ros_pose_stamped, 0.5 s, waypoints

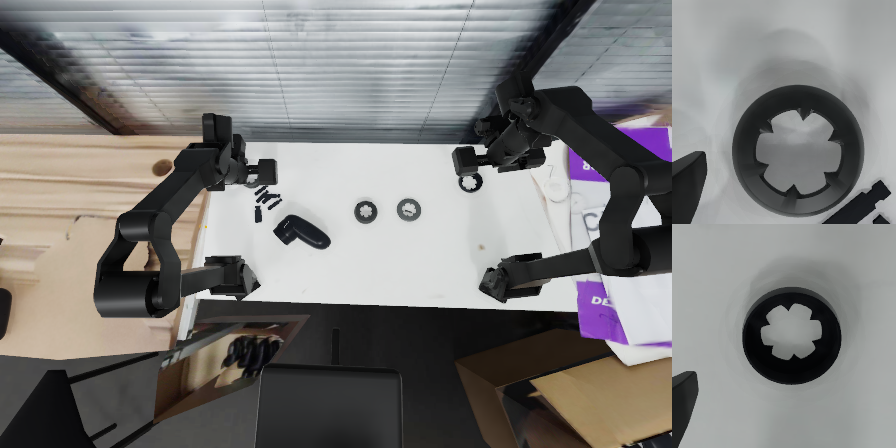R 267 -277 68, -1 0 -100, 12 -99 0, 85. L 277 312 30, 33 0 -95, 2 -100 0, 79. Camera -26 53 723, 24 4 -97, 1 -100 -3
right_pose: {position: {x: 0.2674, y: -0.2775, z: 0.0684}, orientation: {x: -0.998, y: -0.059, z: 0.006, w: 0.002}}
right_gripper: {position: 0.0855}
left_pose: {position: {x: 0.2768, y: 0.3120, z: 0.0296}, orientation: {x: 0.986, y: 0.010, z: 0.165, w: 0.001}}
left_gripper: {position: 0.0791}

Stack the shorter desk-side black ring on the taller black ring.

right_pose: {position: {x: 0.2676, y: -0.2776, z: 0.0685}, orientation: {x: -0.998, y: -0.059, z: 0.006, w: 0.002}}
right_gripper: {position: 0.0860}
left_pose: {position: {x: 0.2829, y: 0.3120, z: 0.0094}, orientation: {x: 0.987, y: 0.010, z: 0.162, w: 0.001}}
left_gripper: {position: 0.0466}
